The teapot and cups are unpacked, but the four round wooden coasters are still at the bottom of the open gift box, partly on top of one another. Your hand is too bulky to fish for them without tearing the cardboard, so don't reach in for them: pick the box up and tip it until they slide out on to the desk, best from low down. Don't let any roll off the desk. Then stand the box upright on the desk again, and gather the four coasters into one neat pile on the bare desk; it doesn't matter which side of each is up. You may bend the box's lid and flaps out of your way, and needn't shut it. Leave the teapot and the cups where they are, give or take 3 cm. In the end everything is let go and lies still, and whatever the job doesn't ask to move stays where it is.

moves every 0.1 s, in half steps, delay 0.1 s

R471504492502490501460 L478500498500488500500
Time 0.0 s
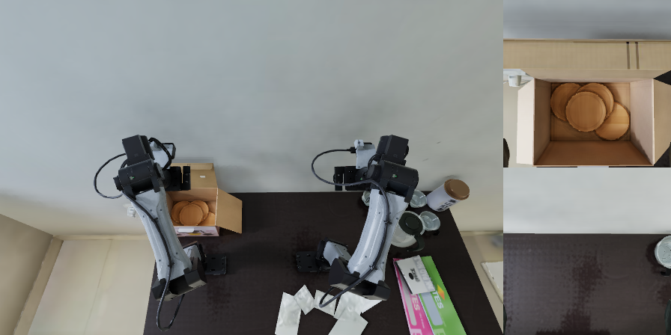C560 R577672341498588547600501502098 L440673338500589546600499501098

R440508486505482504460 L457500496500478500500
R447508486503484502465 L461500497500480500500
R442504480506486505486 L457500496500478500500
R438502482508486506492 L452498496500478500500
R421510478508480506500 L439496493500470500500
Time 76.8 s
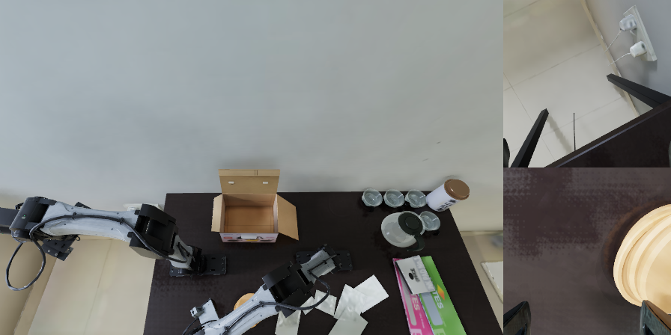C560 R482738240517598510577480560066 L374690303480596520545491589098

R509536515507500498490
R501540511506500499490
R495542506503500502490
R493540505503500502490
R495540506503500502490
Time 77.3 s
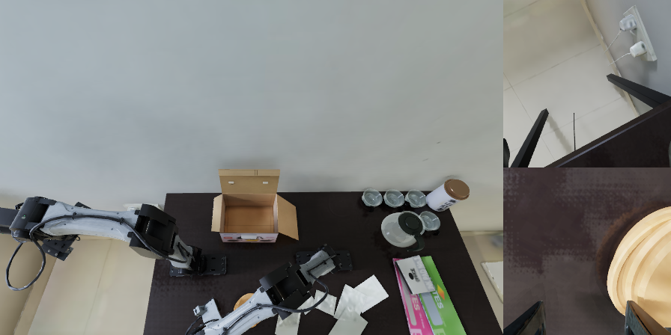C560 R484742241521597512577476559048 L374690303480596520545491589098

R493536505502500504490
R495532506502500504490
R493530505502500504490
R493530505502500504490
R495528506503500502490
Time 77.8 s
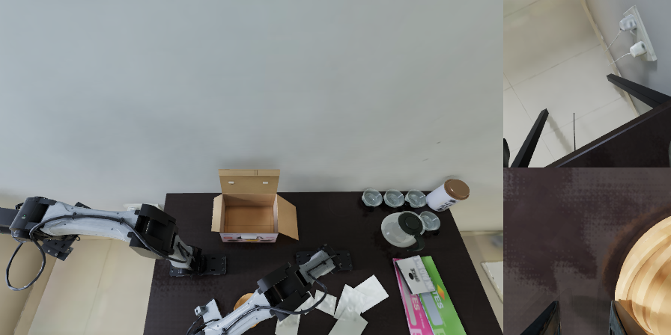C560 R484745241520597512577477559030 L374690303480596520545491589098

R497528508503500502490
R497524508503500502490
R497520508503500502490
R497518508503500502492
R497518508503500502494
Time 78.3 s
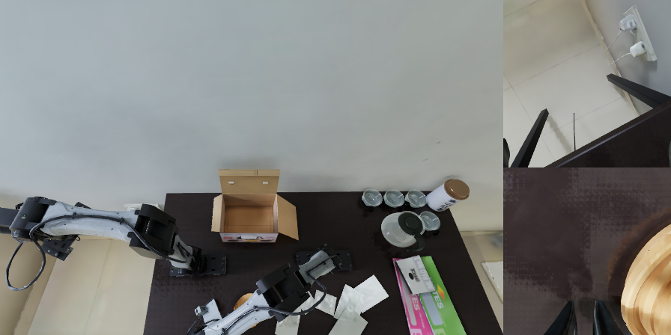C560 R484747241520597512577477560012 L374690303480596520545491589098

R497518508503500502495
R497516508503500502495
R498516509
R498516509
R498516509
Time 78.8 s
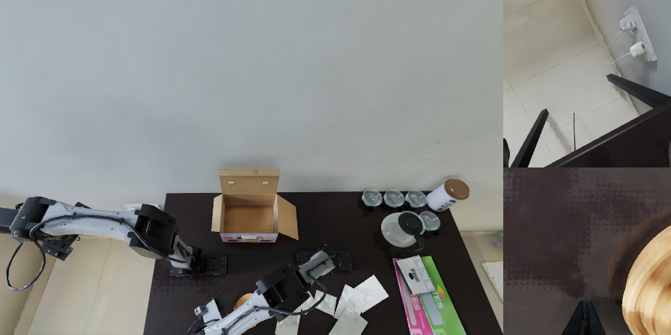C560 R484747241520597512577477560000 L374690303480596520545491589098

R497516508
R497516508
R497514508
R497512508
R497512508
R497510508
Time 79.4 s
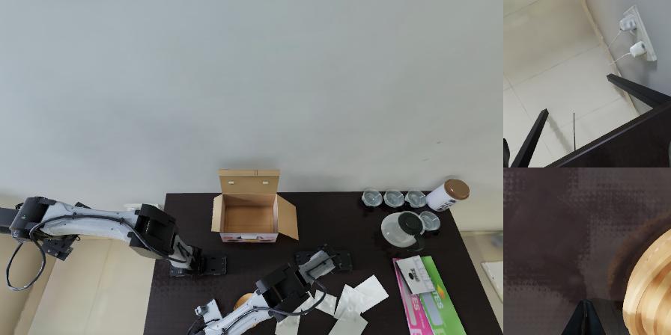C560 R484748241520597512577477559000 L374690303480596520545491589098

R497510508
R498510506
R497510508
R497510508
R497508508
R498508506
R497508508
R497510508
R497508508
R498508506
R500508513
R504508518
R504506524
R501498524
R501498521
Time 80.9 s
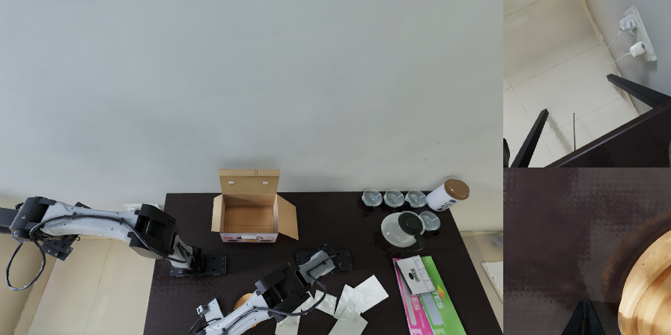C560 R485749242520597513577476559000 L374690303480596520545491589098

R505496522
R507496523
R510496526
R510496526
R509496525
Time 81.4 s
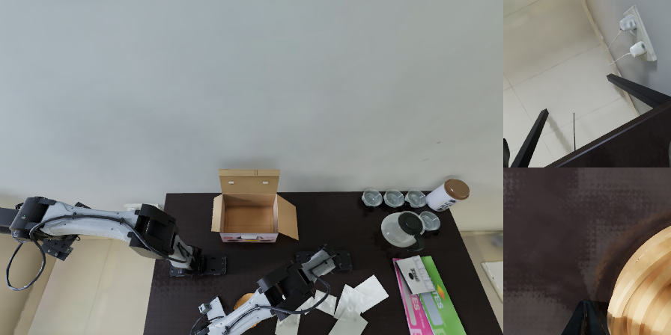C560 R486749243519597513577477559000 L374690303480596520545491589098

R509496525
R505496522
R502496520
R499496520
R499496520
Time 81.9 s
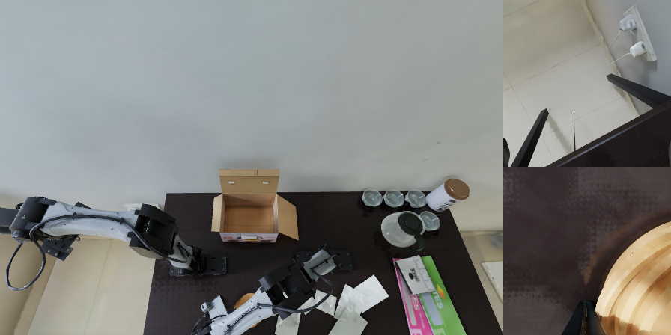C560 R488749244519597513577477559000 L374690303480596520545491589098

R499496520
R501496518
R501496518
R499496520
R498492522
R497488523
R497486526
R496486528502498504500
R498486529
R498486529499498507500
R497486523499498507500
R494486521498498506500
R490486515498498506500
R490486515498498506500
